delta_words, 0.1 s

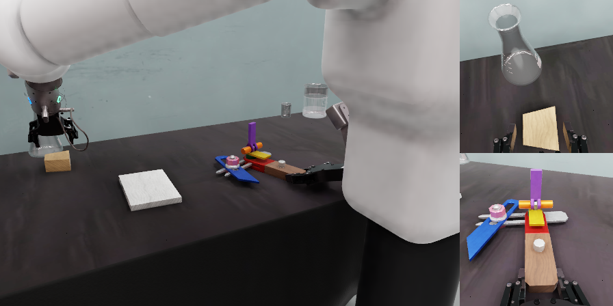R 153 353 839, -66 34 67, 71 0 71, 42. L -417 299 914, -24 76 60, 94 1 35, 67. Camera 366, 0 34 94, 100 0 0

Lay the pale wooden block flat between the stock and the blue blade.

R right 0 tipaway 0 close 42 L left 2 down 6 ccw 1 tipright 1 open 1
